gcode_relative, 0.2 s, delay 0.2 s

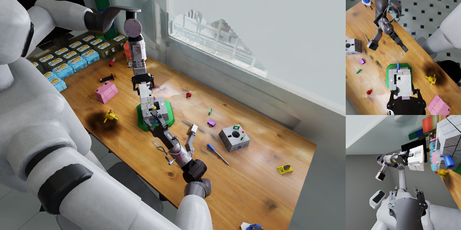R 299 -98 183, 5 92 39, -24 39 -89, 62. L 384 38 183, -14 -23 -96, -83 56 -1, 47. Camera 49 -447 735, 45 43 -78, 69 -73 0

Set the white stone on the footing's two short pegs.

T1 G91 G1 X0.0 Y0.0 Z0.0 A0.0 B0.0 C0.0 S61.6
T2 G91 G1 X0.5 Y0.5 Z-7.3 A0.0 B0.0 C0.0 S2.7
